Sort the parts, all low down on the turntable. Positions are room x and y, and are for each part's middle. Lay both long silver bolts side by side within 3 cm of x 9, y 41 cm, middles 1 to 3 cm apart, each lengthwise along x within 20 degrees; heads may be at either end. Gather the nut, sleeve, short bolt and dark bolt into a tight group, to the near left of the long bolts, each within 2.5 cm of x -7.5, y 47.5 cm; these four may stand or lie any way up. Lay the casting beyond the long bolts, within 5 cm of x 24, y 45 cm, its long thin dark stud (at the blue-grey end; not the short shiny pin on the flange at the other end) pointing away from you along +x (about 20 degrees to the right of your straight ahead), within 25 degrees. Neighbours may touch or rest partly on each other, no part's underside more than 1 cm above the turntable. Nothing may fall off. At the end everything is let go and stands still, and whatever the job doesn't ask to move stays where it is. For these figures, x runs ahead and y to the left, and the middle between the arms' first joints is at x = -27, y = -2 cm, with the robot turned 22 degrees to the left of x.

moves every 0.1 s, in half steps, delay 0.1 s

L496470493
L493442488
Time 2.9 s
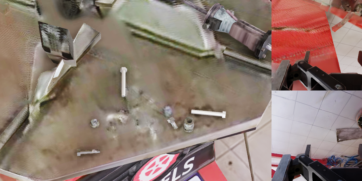C553 R651725264525587542414499552088e562686142 L403727417524589540416498555088e403666272

L489398479
L485364469
L485340462499496498500
L484334456498492497500
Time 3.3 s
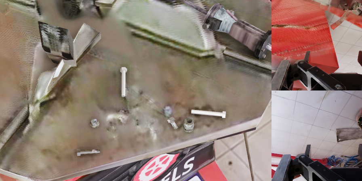C553 R651725264525587542414499552088e562686142 L401713415523589539417498555088e404666271

L492336453490480495460
L500342455484470494460
L533356455480464491460
L563370460477460493463
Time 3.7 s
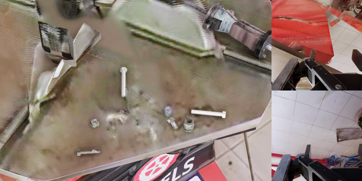C553 R651725264525587542414499552088e562686142 L401690408522590537411503545055e406665271

L582406472478462495478
L591436483479466497488
L591458490481468496500
L590472488481468496500
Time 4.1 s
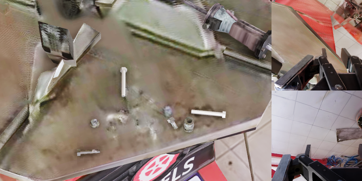C553 R651725264525587542414499552088e562686142 L412678403518593533405508530033e409664272

L589478487482470495500
L591480483482470495500
L562482489488478496500
L564486488488478496500
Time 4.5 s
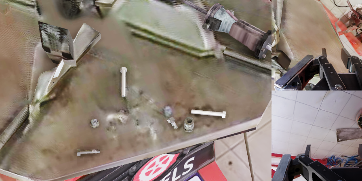C553 R651725264525587542414499552088e562686142 L426676401515595527402511516033e414662274

L568488488488476496500
L583488485486472497500
L565488490489478498500
L570488491489478498500
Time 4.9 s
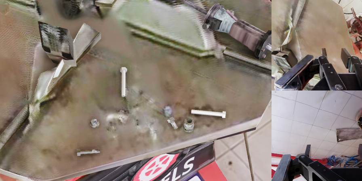C553 R651725264525587542414499552088e562686142 L437676398513596524401512504033e416661275

L575490491488476496500
L586490486486472497500
L566488492489478498500
L568488492489478498500
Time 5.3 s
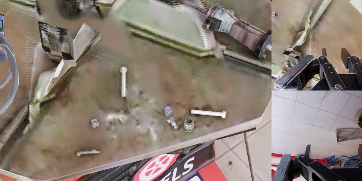C553 R651725264525587542414499552088e562686142 L449676396510597520401512491033e420660277

L573490492487474499500
L584490487486472497500
L567490491489478498500
L571494493489478498500
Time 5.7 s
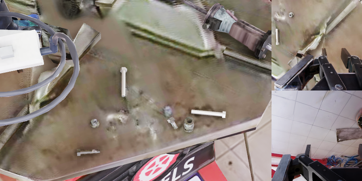C553 R651725264525587542414499552088e562686142 L460677394508598517403511479033e423659280

L575498491487476499500
L587500488487472499500
L567498491490478499500
L567504493490476499500
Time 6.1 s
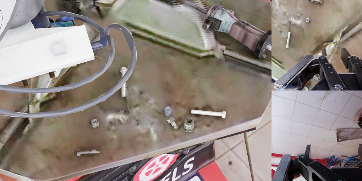C553 R651725264525587542414499552088e562686142 L470678392506599514406510469033e425659282

L561508492487474499500
L560510490487474499500
L552506493489480498500
L544506496490478499500
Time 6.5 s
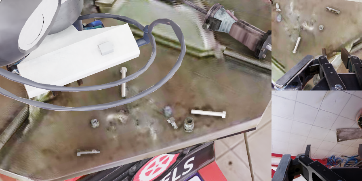C553 R651725264525587542414499552088e562686142 L479681391503599510410507457033e428658286

L536506496490476499500
L530506495490476499500
L527504495490480499500
L523500495492484498500
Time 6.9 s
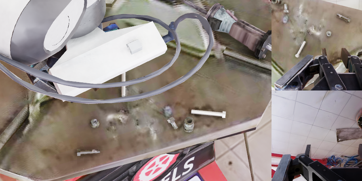C553 R651725264525587542414499552088e562686142 L483684390502600507415505448033e430658288

L521500496492482498500
L519500497490480499500
L519502497490476499500
L519502497488476500500
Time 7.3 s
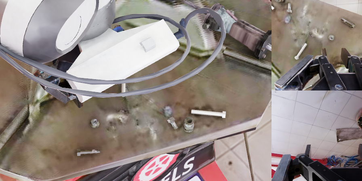C553 R651725264525587542414499552088e562686142 L485686389500600504420502440033e431658290

L518498498490482499500
L513494499494490499500
L512490500496494498500
L508488497496496498500
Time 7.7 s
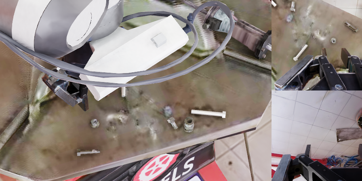C553 R651725264525587542414499552088e562686142 L487687390499600501424500435033e432658292

L508486497
L508488497
L507490500
L506494501
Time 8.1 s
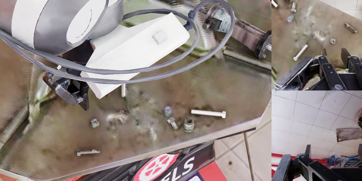C553 R651725264525587542414499552088e562686142 L487686389499600501425500434033e433658292

L504498502
hold
hold
hold
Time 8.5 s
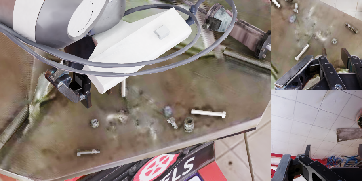C553 R651725264525587542414499552088e562686142 L488685390500600500425500434033e433658294

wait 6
L496518486500486500500
L493532478500474500500
L491536475500474500500
L491544478502470499500
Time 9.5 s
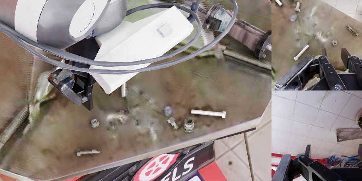C553 R651725264525587542414499552088e562686142 L488687388499600498431498427033e433658293

L489544483504470500500
L490542488506470498500
L491532489506478498500
L492530491506488498500
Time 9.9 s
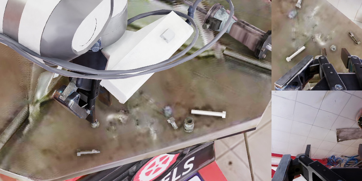C553 R651725264525587542414499552088e562686142 L488692387499600497442497418033e433658291

L491528494506494498500
L491528494506498498500
L491526494506498498500
L493526493
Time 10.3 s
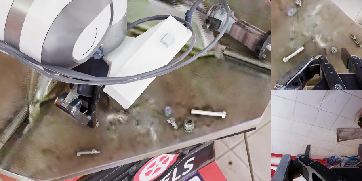C553 R651725264525587542414499552088e562686142 L488694387499600498444498417033e433658290

L493522493
L493520493
L493516493
L494514494
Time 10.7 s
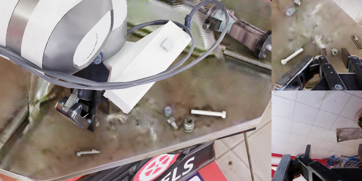C553 R651725264525587542414499552088e562686142 L488697387499600498444498417033e432658289

L494510494
L494510494
L494508494
L494508494
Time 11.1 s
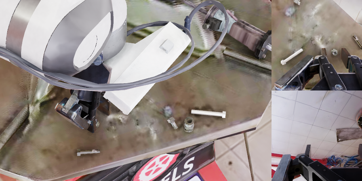C553 R651725264525587542414499552088e562686142 L488697387499600498444498417033e432658288

L493508493
L493508493
L497504495
L499502498
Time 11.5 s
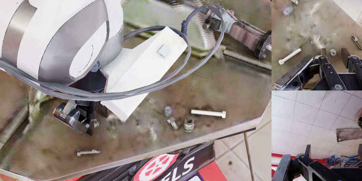C553 R651725264525587542414499552088e562686142 L487698386500600500445500417033e431658286

hold
L502500503
L502500506
L502500506
L503500505
L502500503
L502500503
L502500503
L502500503
L502500503498502501467
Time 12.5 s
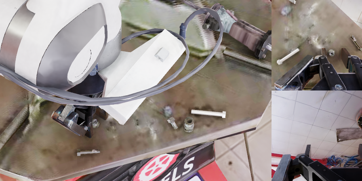C553 R651725264525587542414499552088e562686142 L486698386500600501445501416033e431658284

L502500503498502501467
L502500503498502501469
L502500503498500501484
L502498503498500501488
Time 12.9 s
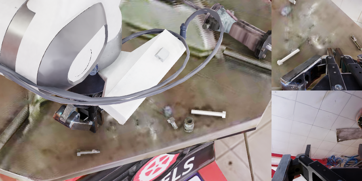C553 R651725264525587542414499552088e562686142 L487698386500600501444500417012e431658285

L501498502498500501488
L501498502500500500488
hold
hold
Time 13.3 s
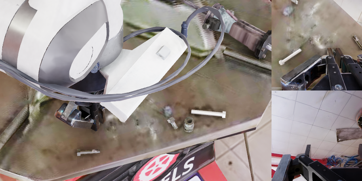C553 R651725264525587542414499552088e562686142 L487698387500600500444500417012e431658285

L498498497
L498498497
L495478492500496500490
L493456488500492500490
L474450469500484500490
L457452451500476500490
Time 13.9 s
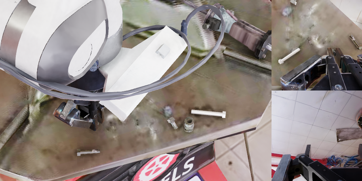C553 R651725264525587542414499552088e562686142 L486696385500600500445500416012e431658285

L455466451502474499490
L448482443503472498490
L448494440503472498490
L450504439503472498490
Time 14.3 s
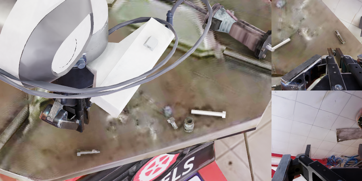C553 R651725264525587542414499552088e562686142 L481690380499600499454498411012e430659282

L462512451502480496490
L469522458502478496490
L475528464502476496490
L477532467502474496490
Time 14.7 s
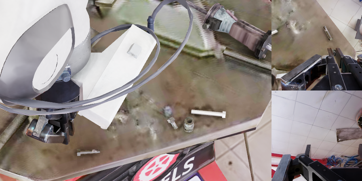C553 R651725264525587542414499552088e562686142 L477690375498600498463498407012e429660276

L482532476503480498490
L485530481505486497490
L491528486507490496490
L494526490507492496490
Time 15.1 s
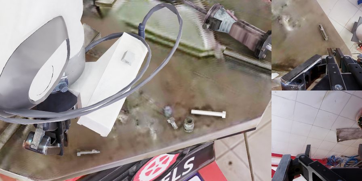C553 R651725264525587542414499552088e562686142 L475693373498600497468496405012e428660274

L494526490507492496490
L494522490507494496490
L494520490507494496490
L494516490507494496490
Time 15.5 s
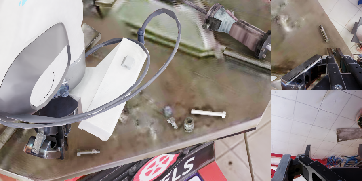C553 R651725264525587542414499552088e562686142 L475696373498600497469496405012e428661273

L494512490507494496490
L494510490507494496490
L494508490508494495490
L494508490508494495490
L494508490507494496490
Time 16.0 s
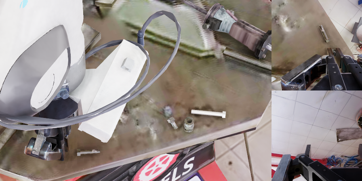C553 R651725264525587542414499552088e562686142 L475697373499600497469497405012e428661272

L493508488505494497490
L494506490503496498490
L496504493
hold
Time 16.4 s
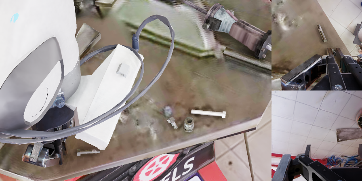C553 R651725264525587542414499552088e562686142 L474697371500600500471500404012e427662269

hold
L503500505
L503500505
L503500505
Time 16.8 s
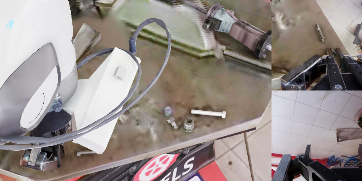C553 R651725264525587542414499552088e562686142 L474698371500600500471500404012e427662268

L503500505
L503500505
L503500505
L503500505
L503498505
L503498505
L502496503
L502496503
L501496502
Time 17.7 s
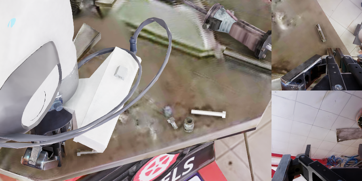C553 R651725264525587542414499552088e562686142 L474698371500600500471500404012e427662268

L501496502
L502496499
hold
hold
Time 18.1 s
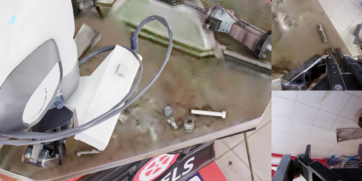C553 R651725264525587542414499552088e562686142 L474698372500600500471500404012e427662269

L500500496
L500500496
L500500496
L500500496500500500518
L500500496500500500518
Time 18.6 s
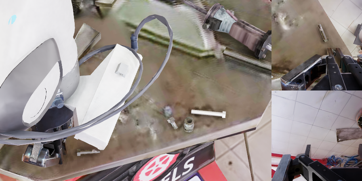C553 R651725264525587542414499552088e562686142 L474697372500600500471500404012e427662269

L498500497500500500518
L498500497500500500508
hold
hold
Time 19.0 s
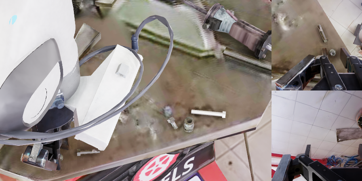C553 R651725264525587542414499552088e562686142 L474697372500600500471500404030e427662269

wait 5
L498476497500496500500
L497452495500494500500
L518442503500478500500
L537446514501464502500
L541466519500468500500
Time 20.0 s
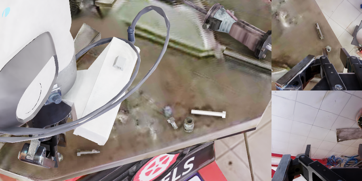C553 R651725264525587542414499552088e562686142 L475690370501600501480501402030e428662269

L545496526497464502506
L539518528496460500506
L528522525496466500505
L518528524498474501500
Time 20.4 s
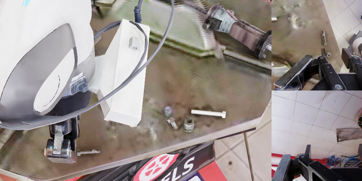C553 R651725264525587542414499552088e562686142 L480690371500600500495500400036e429661272

L511528521500480500500
L507526519500484500500
L506530517502490499500
L505532516503494501500
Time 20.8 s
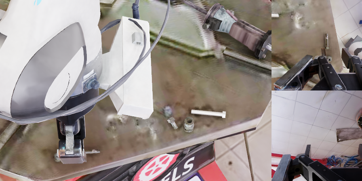C553 R651725264525587542414499552088e562686142 L481692372500600499505499400035e431661273

L505530516
L506530513
L505528511
L502526511
